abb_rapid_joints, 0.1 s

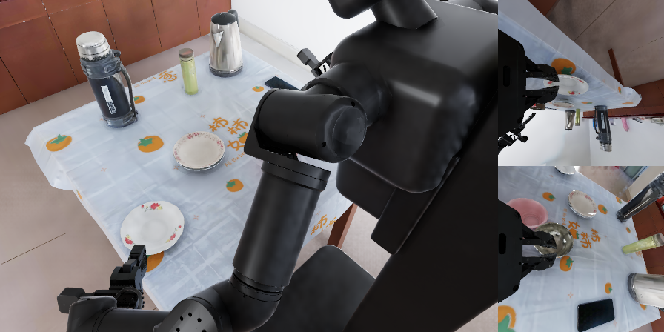R joints -6 -53 21 -107 -84 47 -21, 429 -233 97, 46 34 -82, 16 -94 -30, 12. L joints 19 43 26 -65 80 65 -35, 309 441 71, 66 -56 -49, 36 -33 87, 12. Camera -212 527 909, 50 -44 -75, -67 -75 0
T_ROB_R: MoveAbsJ [-6.0,-52.9,21.3,-107.0,-84.5,47.1,-20.9], vmax, fine, tool0;
T_ROB_R: g_MoveTo 11.8;
T_ROB_L: MoveAbsJ [18.9,43.4,26.4,-65.3,79.8,65.4,-34.7], vmax, fine, tool0;
T_ROB_L: g_MoveTo 12.2;

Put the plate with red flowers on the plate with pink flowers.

T_ROB_R: MoveAbsJ [-5.2,-53.5,21.5,-106.9,-83.3,46.7,-20.2], vmax, fine, tool0;
T_ROB_R: g_MoveTo 10.9;
T_ROB_L: MoveAbsJ [18.0,43.9,24.6,-62.6,78.5,64.7,-36.8], vmax, fine, tool0;
T_ROB_L: g_MoveTo 11.8;
